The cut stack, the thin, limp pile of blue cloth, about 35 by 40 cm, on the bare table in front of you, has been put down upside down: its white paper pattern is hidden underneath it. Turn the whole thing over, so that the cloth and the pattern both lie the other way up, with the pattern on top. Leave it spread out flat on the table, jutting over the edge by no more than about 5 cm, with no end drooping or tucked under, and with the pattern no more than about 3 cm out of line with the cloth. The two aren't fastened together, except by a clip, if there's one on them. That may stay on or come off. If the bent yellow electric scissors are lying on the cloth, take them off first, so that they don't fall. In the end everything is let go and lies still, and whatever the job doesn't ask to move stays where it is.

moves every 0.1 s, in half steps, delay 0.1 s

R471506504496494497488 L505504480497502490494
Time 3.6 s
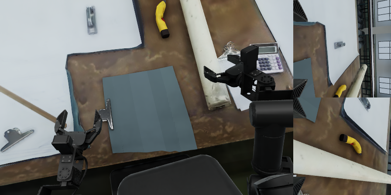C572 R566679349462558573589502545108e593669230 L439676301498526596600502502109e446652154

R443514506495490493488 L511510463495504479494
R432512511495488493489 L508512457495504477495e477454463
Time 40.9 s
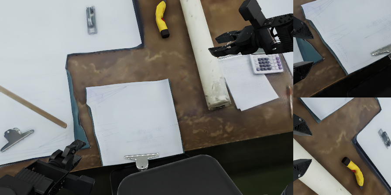C572 R561659354450579536558499582050e632604261 L438688260512592537468539414050e386574189

done
